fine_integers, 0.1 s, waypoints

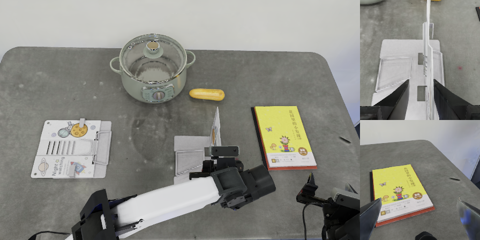R 227 -417 186, 91 -26 -33, -28 -96 -1, 88. L 286 -134 151, 70 3 -71, 4 -100 -1, 27. Camera -8 5 847, 53 -5 -85, 0 -100 5
22706,-41733,18560,24131,-3512,17165,8761,28644,-13434,15085,-28853,-477,-11790,2700

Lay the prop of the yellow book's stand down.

22691,-41782,18535,24146,-3476,17181,8742,27001,-13885,15452,-29077,-508,-12086,2770
